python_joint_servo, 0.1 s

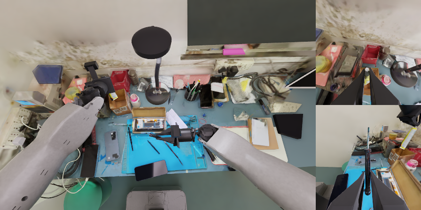R joints -42 -40 85 68 -50 29 47, 516 -44 198, 0 98 -21, 100 0 0, 14. L joints 29 24 -40 -75 61 24 -44, 768 203 282, 78 16 -60, 21 -98 1, 11. Torso joints -72. Base. Head 0 63. Camera 415 -54 774, 41 1 -91, -2 -100 -3
right.servo_j([-0.725, -0.693, 1.476, 1.188, -0.872, 0.504, 0.828])
right.gripper.move(0.014)
left.servo_j([0.508, 0.427, -0.689, -1.315, 1.072, 0.423, -0.767])
left.gripper.move(0.011)
torso.move(-0.072)
base.move(0.000, 0.000, 0.000)
head.move(0.000, 1.102)

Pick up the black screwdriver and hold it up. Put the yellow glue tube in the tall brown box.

right.gripper.move(0.000)
left.servo_j([0.505, 0.427, -0.689, -1.315, 1.073, 0.423, -0.768])
left.gripper.move(0.000)
head.move(0.000, 1.105)
